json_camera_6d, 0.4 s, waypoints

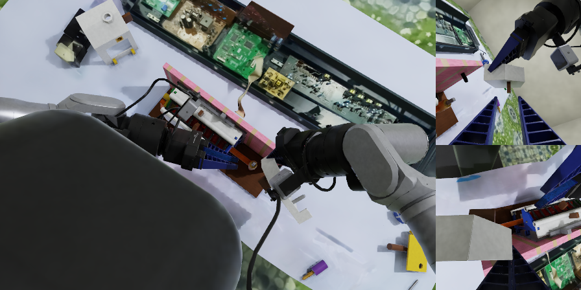R 114 28 801, -51 15 84, -60 -77 -23, 3. L 34 36 781, 97 23 0, -8 37 -93, 32. Camera 989, 0 -18 -98
{"right": {"position": [0.114, 0.028, 0.801], "rotation": [-0.612, 0.624, -0.486, -0.601, -0.766, -0.227], "gripper": 0.003}, "left": {"position": [0.034, 0.036, 0.781], "rotation": [0.215, -0.902, -0.375, -0.082, 0.366, -0.927], "gripper": 0.032}}

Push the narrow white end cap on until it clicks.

{"right": {"position": [0.097, -0.003, 0.793], "rotation": [-0.653, 0.570, -0.498, -0.503, -0.819, -0.277], "gripper": 0.000}, "left": {"position": [0.033, 0.035, 0.782], "rotation": [0.216, -0.900, -0.378, -0.081, 0.370, -0.926], "gripper": 0.032}}
